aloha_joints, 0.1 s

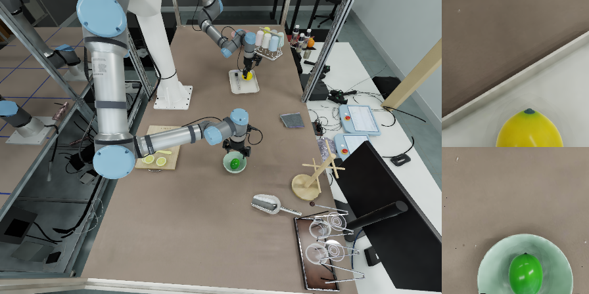R joints 64 -91 102 -78 129 -35, 480 -592 119, 0 0 -100, 93 -36 0, 88. L joints -44 -128 -79 -101 -119 -34, 565 227 43, 0 1 -100, -40 -92 -1, 61. Camera 448 -1142 1009, -5 56 -83, 100 5 -3
[-0.765, -2.228, -1.385, -1.758, -2.069, -0.590, 0.70, 1.118, -1.587, 1.787, -1.368, 2.256, -0.614, 1.00]

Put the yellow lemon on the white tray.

[-0.765, -2.227, -1.376, -1.777, -2.073, -0.594, 1.00, 1.118, -1.587, 1.787, -1.368, 2.256, -0.614, 1.00]
